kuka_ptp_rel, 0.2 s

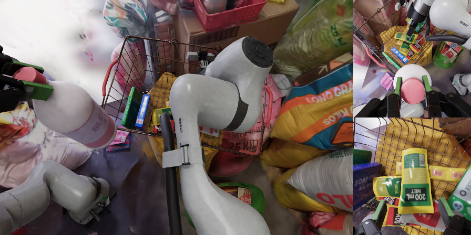R joints 20 1 11 -85 19 98 -14, 473 83 538, -1 38 -93, 73 -63 -27, 87. L joints 8 -31 -9 -53 -18 58 5, 198 182 886, 54 -19 -82, -31 -95 1, 37. Camera 184 -80 1122, 34 25 -91, 59 -81 0

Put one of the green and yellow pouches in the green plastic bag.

R: PTP_REL {A1 0.19, A2 0.24, A3 0.12, A4 -0.31, A5 -0.37, A6 0.56, A7 0.25}
R: GRIP(87.5)
L: PTP_REL {A1 -0.27, A2 0.12, A3 0.29, A4 0.91, A5 0.07, A6 -1.05, A7 -0.31}
L: GRIP(0.0)
